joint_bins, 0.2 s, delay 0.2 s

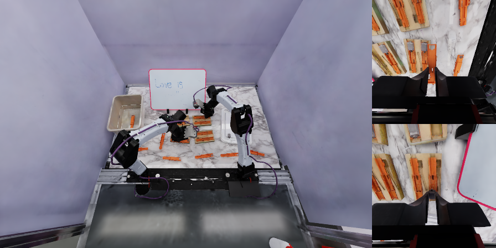R joints 19 131 110 -62 -27 -72, 420 -110 44, -6 46 -89, 100 5 -4, 19. L joints -42 90 64 -48 18 49, 214 80 85, -3 -40 -92, -100 7 0, 18. Camera -169 40 957, 49 0 -87, -1 -100 0

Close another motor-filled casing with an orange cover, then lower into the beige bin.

128 127 126 129 128 128 0 128 132 122 136 128 128 0
